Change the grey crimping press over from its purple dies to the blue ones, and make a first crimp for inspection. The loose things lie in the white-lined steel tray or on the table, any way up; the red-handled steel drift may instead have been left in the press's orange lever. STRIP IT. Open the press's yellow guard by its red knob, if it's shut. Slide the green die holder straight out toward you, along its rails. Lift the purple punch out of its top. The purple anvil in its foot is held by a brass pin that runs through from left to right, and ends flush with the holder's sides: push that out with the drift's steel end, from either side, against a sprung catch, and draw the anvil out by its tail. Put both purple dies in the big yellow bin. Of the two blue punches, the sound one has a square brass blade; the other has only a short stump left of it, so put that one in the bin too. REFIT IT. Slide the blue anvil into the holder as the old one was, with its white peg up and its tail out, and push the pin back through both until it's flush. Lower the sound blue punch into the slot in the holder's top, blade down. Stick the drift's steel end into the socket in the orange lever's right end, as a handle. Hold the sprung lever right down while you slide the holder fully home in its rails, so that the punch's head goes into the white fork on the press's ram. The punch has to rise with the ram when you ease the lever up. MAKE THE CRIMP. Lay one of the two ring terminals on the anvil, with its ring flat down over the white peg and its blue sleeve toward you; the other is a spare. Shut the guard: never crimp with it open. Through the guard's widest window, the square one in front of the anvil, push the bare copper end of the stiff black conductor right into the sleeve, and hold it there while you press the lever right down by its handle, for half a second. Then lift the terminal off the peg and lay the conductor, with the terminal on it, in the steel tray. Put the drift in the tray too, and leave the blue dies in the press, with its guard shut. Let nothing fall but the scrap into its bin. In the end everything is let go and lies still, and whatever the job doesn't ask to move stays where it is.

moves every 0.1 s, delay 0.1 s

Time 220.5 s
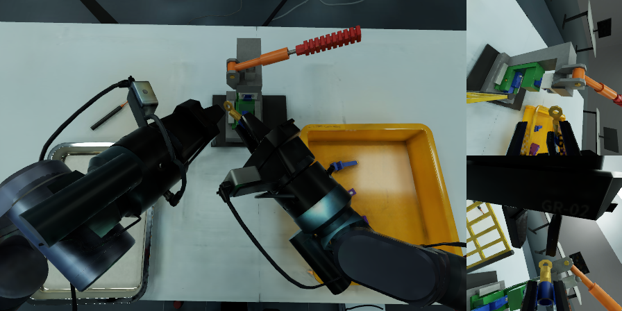C573 R503597296437503577531410529015e599574223 L491598298551551569553418521031e411579213

L485508515503506520500e508505514
L484507514502507521500e509505515
L485506513502508521500e509505515
L485506512501509521500e509504515
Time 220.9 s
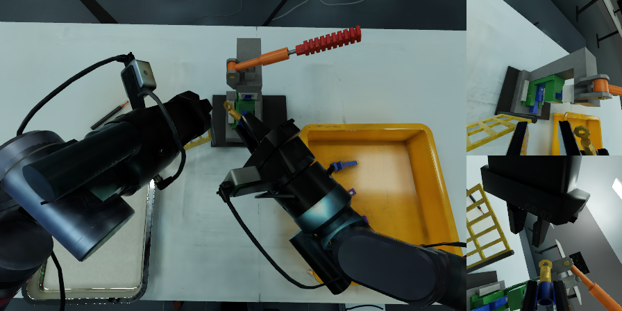C573 R503597296437503577531410529015e599574223 L484602303540563566577438512031e414580218

L485505509500511520500e510504515
L486504508499512519500e510503515
L486503506498513519500e510503515
L488502504498513518500e510502515
